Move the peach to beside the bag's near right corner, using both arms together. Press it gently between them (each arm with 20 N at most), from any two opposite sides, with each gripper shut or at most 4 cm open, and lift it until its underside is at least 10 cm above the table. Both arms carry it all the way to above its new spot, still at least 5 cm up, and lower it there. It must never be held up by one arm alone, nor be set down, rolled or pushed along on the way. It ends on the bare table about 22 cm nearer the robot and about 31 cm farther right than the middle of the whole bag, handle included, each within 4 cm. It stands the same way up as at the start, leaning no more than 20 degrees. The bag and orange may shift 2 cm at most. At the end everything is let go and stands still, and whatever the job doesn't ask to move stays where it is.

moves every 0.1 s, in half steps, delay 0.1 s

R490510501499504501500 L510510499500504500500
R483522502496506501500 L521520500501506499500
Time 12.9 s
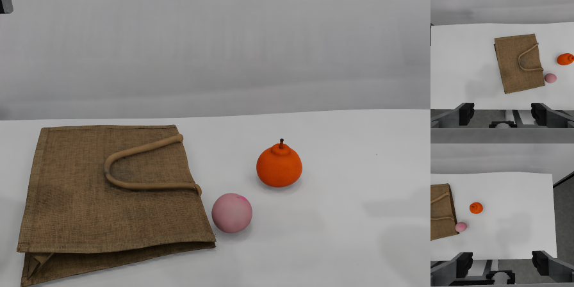C531 R579533393501600504600499505078e584450275 L425536383499600500600500505078e433449268

R457552504488516505491 L551550497504516499491
R432582505483524508491 L579580495506524497491
R409610510477530507493 L604608489506532497491
R400628515474534507500 L618622487505536493500
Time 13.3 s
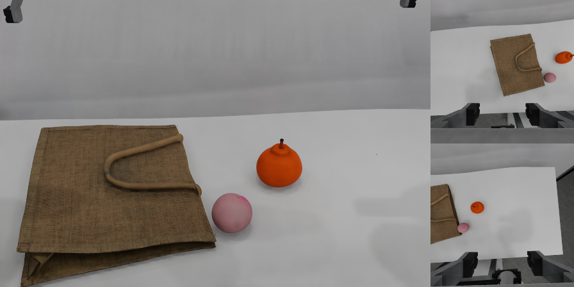C531 R575537393499600500600501497065e583449280 L431541384499600504600501498064e432449269

R397636518473536509487 L621628487503538494487
R397636518471536510500 L619630488503538494500
R399632520471536510488 L618630490503536494489
R396628522471538510500 L616630491502536493494
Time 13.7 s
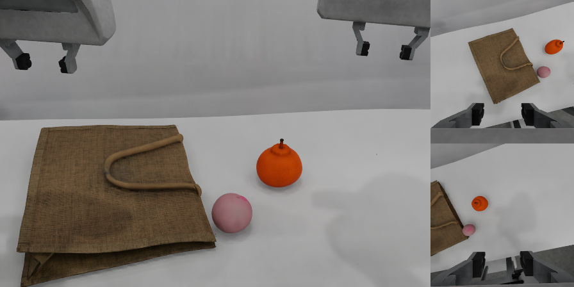C531 R561555393493599489598504480048e581444298 L449556382501600510598501479050e430446277

R394626524471538510488 L616632491500536494489
R394626524471538510500 L616634491500538494500
R394628524471538510492 L616636491500538497493
R394630524471538510500 L618636493500536497500
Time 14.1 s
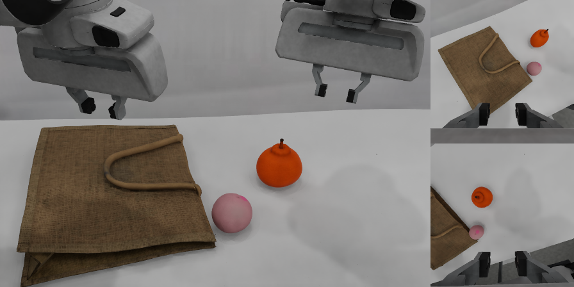C531 R546572395485596478592506462033e577444320 L466572381506599514592500461034e434443297

R393630522471536510500 L619636497500536497500
R394630521473536509500 L622634500500536497500
R401622520476534509500 L613628502500532497500
R409612519477532507500 L600622503501528499500
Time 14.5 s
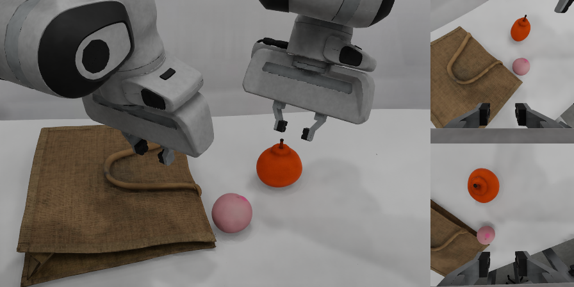C531 R532589396476592469584504446032e571451342 L483588379511598516583500444034e444447320

R423594516481528506500 L580606505503522500500
R434578517484524506500 L568590506503518500500
R450558513490518504500 L546568506501514501500
R463540510491514502500 L532550509501510501500
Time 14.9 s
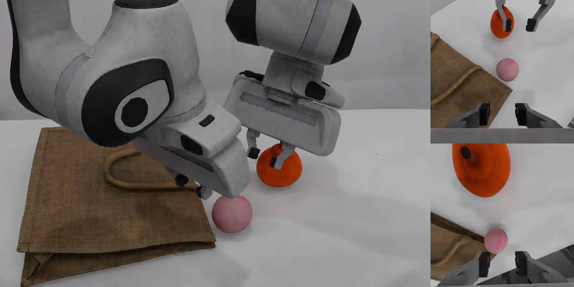C531 R522602398469588463577501436032e567460356 L495601378514598516576500435034e458455335

R474524507496510501500 L514534509501506501500
R481514503497508500500 L505522509
R486508502499506501500 L500518506
R487506501 L498516504
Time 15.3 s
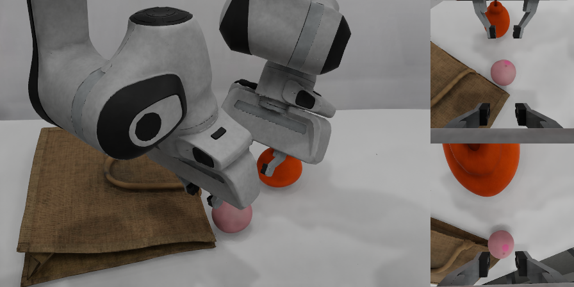C531 R520605399467587462575500434032e566463360 L498604379514598516574500433034e462458338

R489506499 L498516504
R489508499 L500516503
R490508498 L500516503
R493508501 L501512501
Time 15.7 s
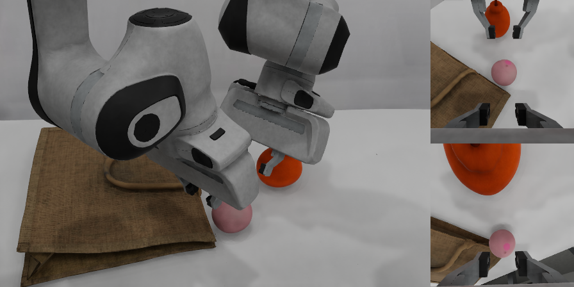C531 R519605399466586462574500433032e565464360 L498605379514598516574501433034e463459338

R496506501 L501508501
R499504501 L501504501
hold
hold
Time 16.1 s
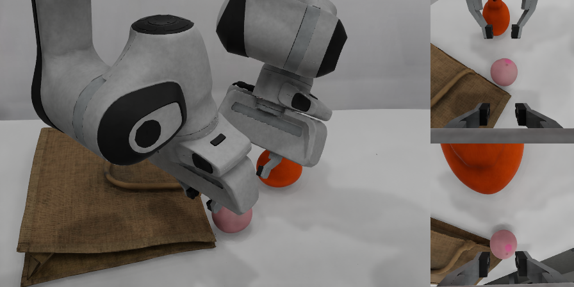C531 R518606399466586463574500432032e565465361 L498607379513598516573501432034e464460339

L500496500
L500496500
L499496499
L499496499
L499496499
L499496499
L499496499
L499496499
L499496499
L499496499
L499496499
L499496499
L499496499
R504516502 L503510500
R507534502 L507524502
R508554503 L508542503
R510570502 L510556502
R507574502 L511566503
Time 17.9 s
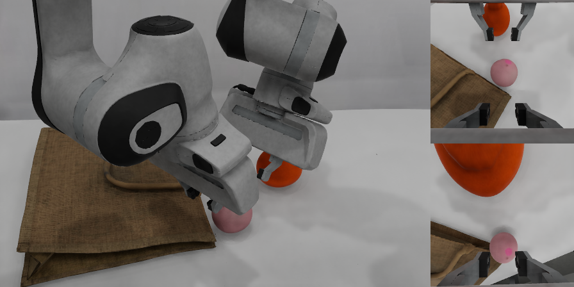C531 R519608399466587463573499432032e565466363 L498607380514598516573501432034e465461340

R504570504 L513568505
R500560506 L512564508
R498548507 L512556508
R498538507 L511546509
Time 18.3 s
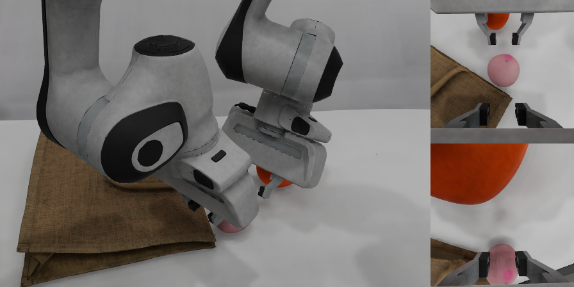C531 R519617398467587463573498431032e564471368 L499613379514598516573501432034e468466344

R497532506 L512540510
R496528501 L512536510
R494526500 L514534512
R492524497 L515532511
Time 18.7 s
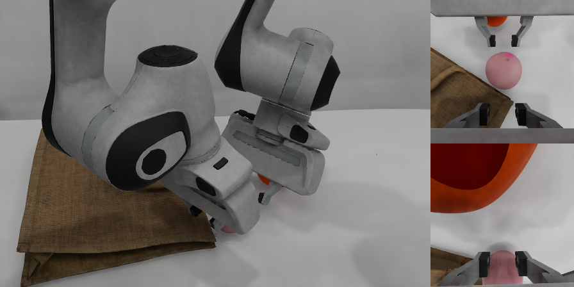C531 R519620398467587463573498431032e563474370 L499616380514598515573501432034e470469346

R489522494 L516530512
R489518497 L514528509
R492516500 L511526506
R496514501 L508524503
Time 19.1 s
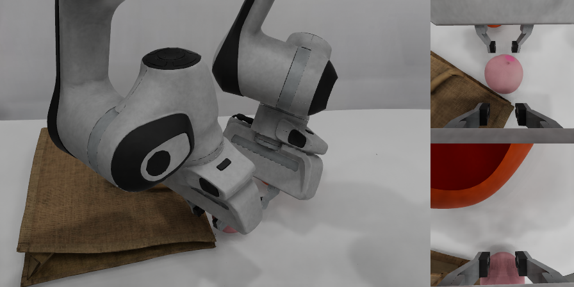C531 R518621397467587463573498431032e563475370 L501617381514598516573501432034e471470347

R497512503 L507524502
R497512503 L506522503
R497512503 L506520503
R497512503 L506516503
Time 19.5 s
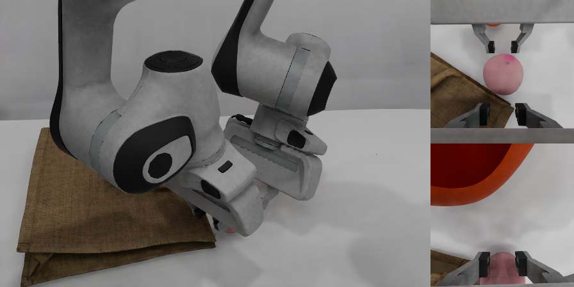C531 R518622397467587463573499432032e563475371 L501618381514598515573501432034e471471347

R499510501 L503510503
R499506501
L499496501
L499494501
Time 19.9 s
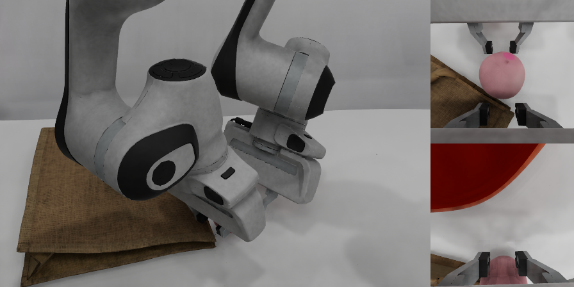C531 R518623397466586463574500432032e562477372 L502621382514598515573501432034e473473348

R501496501 L497492500
R503494500 L497492500
R503496500 L499494499
R503496500 L499494499
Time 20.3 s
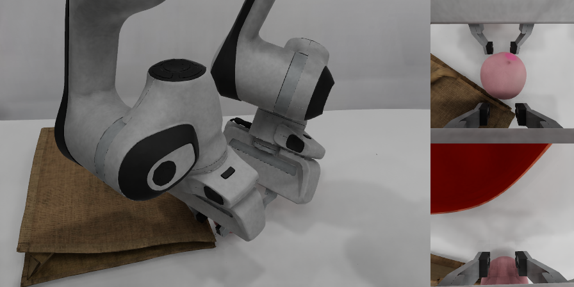C531 R518623397466586463574500432032e562477372 L502621382513598516574501432034e473473348

R503496500 L499494499
R501496499 L499494499
R501496499 L499494499
R501496499 L499494499
R501496499 L499494499
R501496499 L499494499
R501496499 L499494499
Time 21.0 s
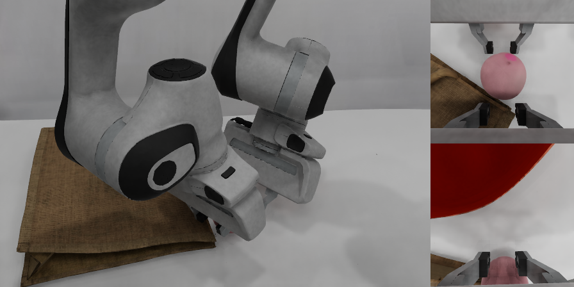C531 R518623398466586463573500432032e563477372 L502621382514598516574501432034e473473348

R501496499 L497496497
R501496499 L496498496
R501496499 L496498496
R501496499 L496500496
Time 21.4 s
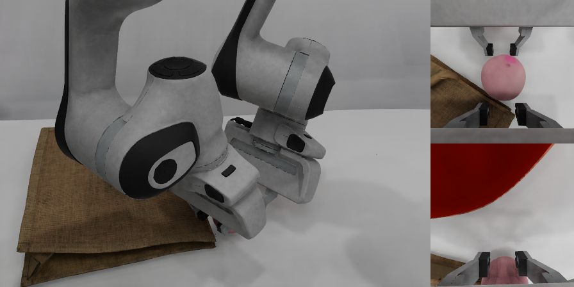C531 R518623398466586463573500432032e563477372 L502620382514598516573501432034e473473348

R500496497 L497498497
R502496496
R502498496
R502498496
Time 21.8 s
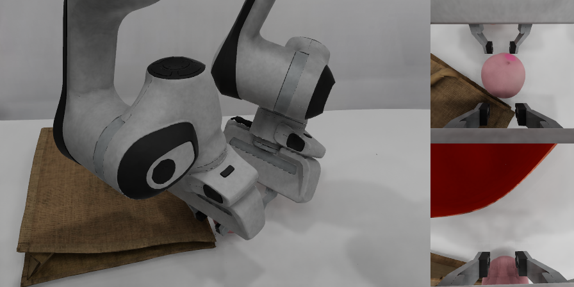C531 R518623398466586463573500432032e563477372 L501620382514598516573501432034e473472348

R499500493 L501500501
R492498488 L505502506
R487498485 L509502510
R484498482 L513504515
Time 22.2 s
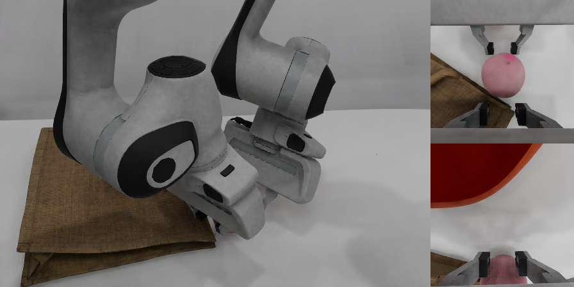C531 R517623397466586462574500433032e563476372 L501620382513598516573501432034e473472348

R485498484 L518504519
R487500485 L520506522
R489500491 L520508522
R492500494 L518508519
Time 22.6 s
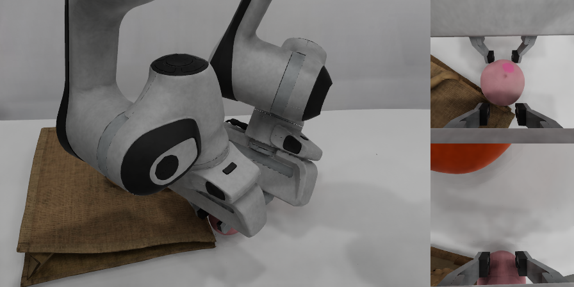C531 R515622394465586462574500433032e562476371 L502619383513598515573501432034e473472348

R490502492 L518508519
R490502492 L518508519
R489494491 L518500519
R489488491 L519490521
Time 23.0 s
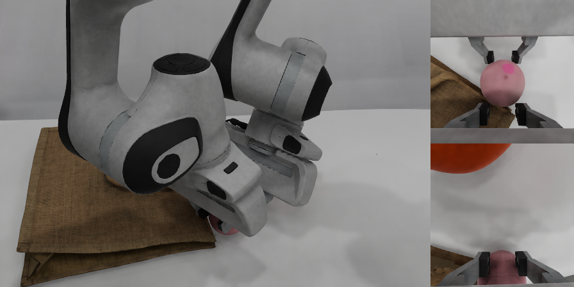C531 R515622394465586462574500433032e562476371 L502620383513598515573501432034e472472348

R489488491 L519490521
R488490490 L519492521
R488494487 L519496518
R488498487 L518498516
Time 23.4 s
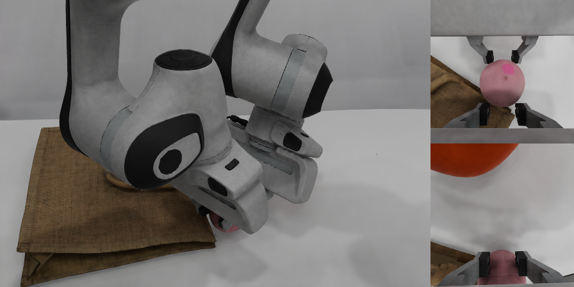C531 R515621395465586463574501433032e562475370 L502619383512598515573501432034e472471347

R488500487 L518500516
R488502487 L519500518
R488502490 L519498518
R488502490 L519498518
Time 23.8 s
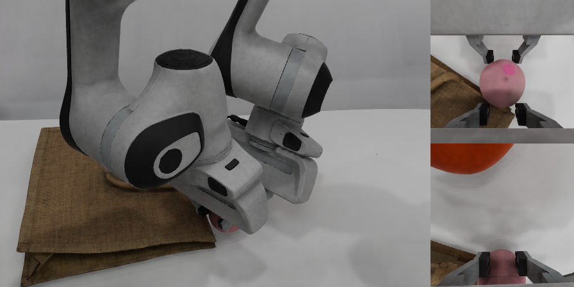C531 R515621394465586463574501432032e562474370 L502619383512598514573501432034e472471347

R488502490 L519498518
R488502490 L519498518
R489502491 L520498519
R489502491 L520498519
R489494491496502501500 L520488519506500492500
R489488491493502504500 L520478519509500489500
R489466491491502505500 L520452519510500488500
R489444488490500507500 L520430519512500486500
R491416490490500507500 L520400519510500488500
R491392490490500507500 L518378519510500488500
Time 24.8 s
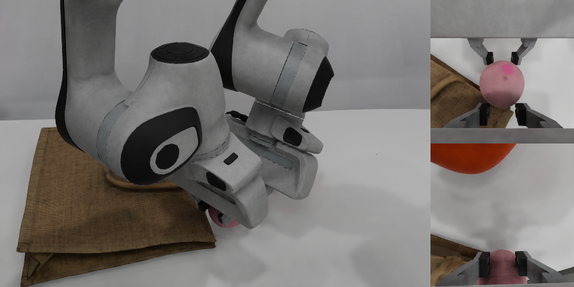C531 R515617394464585462574501432032e563472368 L503614383514598516573501432034e470467344

R492378488491502502500 L516366518508500490500
R491372487493500501500 L516360515506500492500
R492386485 L516378515506502495500
R495406486 L516396512506502495500
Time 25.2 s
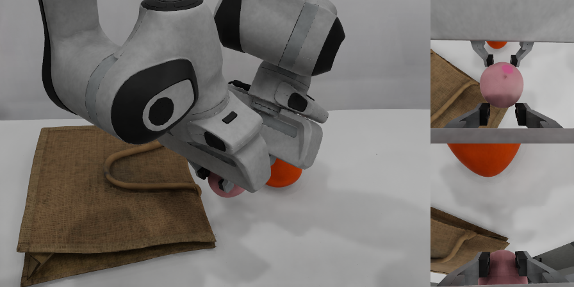C531 R515601395461583461573502432032e566462359 L503598384516597518574501433034e460456335

R495440486 L518432514506502495500
R496470487494498497500 L519462512504502496500
R496492490494498497500 L518484514503502494500
R496502493494498497500 L518496516
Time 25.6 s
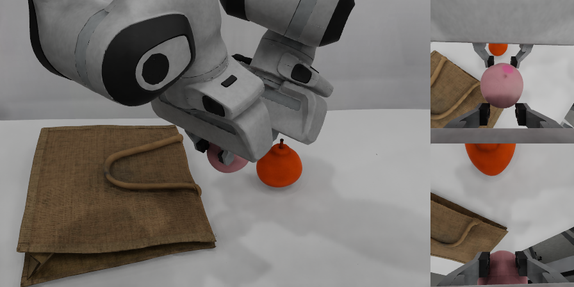C531 R515592394461583461573502431033e568456350 L502587383516597519574501432034e453450326

R496502496494498497500 L516500518
R494502497494498497500 L516500521
R496500498494498497500 L516500521
R496500498494498497500 L516500521
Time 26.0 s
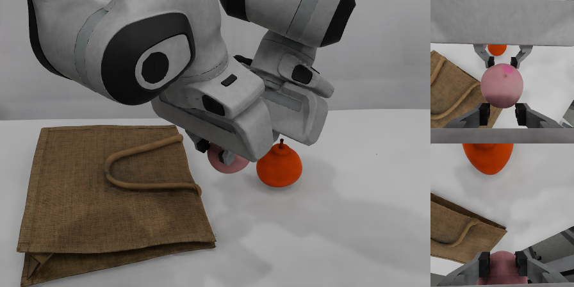C531 R515592393461583461573502431033e568456350 L503587383517597519573501432034e452450326

R494500500 L516500521
R494500500 L516498521
R494500500 L516498521
R494500500 L516498521
R502500490 L524500511
R509500481 L531500501
R527500459 L551500478
